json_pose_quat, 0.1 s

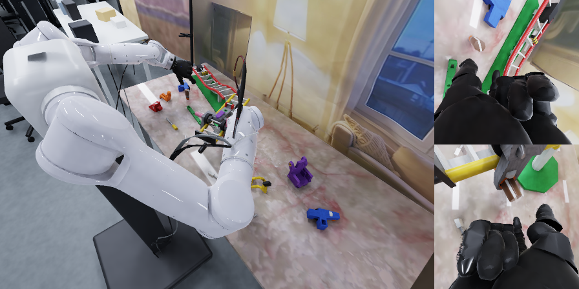R 475 -139 115, 70 59 -41, 39 17 91, 38, tips -21 -126 181, -17 -177 185, -18 -134 104, -4 -136 98, 14 -135 95. L 519 391 131, -3 -2 -100, 93 -37 -2, 39, tips 3 129 197, 6 179 186, 1 131 108, 14 131 99, 30 132 94. Camera 39 -550 773, 39 54 -75, 81 -59 0
{"right": {"position": [0.475, -0.139, 0.115], "rotation": [0.199, 0.399, 0.737, 0.508], "gripper": 0.038, "thumb": [-0.021, -0.126, 0.181], "index": [-0.017, -0.177, 0.185], "middle": [-0.018, -0.134, 0.104], "ring": [-0.004, -0.136, 0.098], "little": [0.014, -0.135, 0.095]}, "left": {"position": [0.519, 0.391, 0.131], "rotation": [0.001, -0.828, -0.560, 0.015], "gripper": 0.039, "thumb": [0.003, 0.129, 0.197], "index": [0.006, 0.179, 0.186], "middle": [0.001, 0.131, 0.108], "ring": [0.014, 0.131, 0.099], "little": [0.030, 0.132, 0.094]}}

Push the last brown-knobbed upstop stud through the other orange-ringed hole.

{"right": {"rotation": [0.199, 0.399, 0.737, 0.507], "gripper": 0.041, "thumb": [-0.020, -0.127, 0.181]}, "left": {"position": [0.518, 0.402, 0.123], "rotation": [0.004, -0.833, -0.553, 0.007], "gripper": 0.041}}
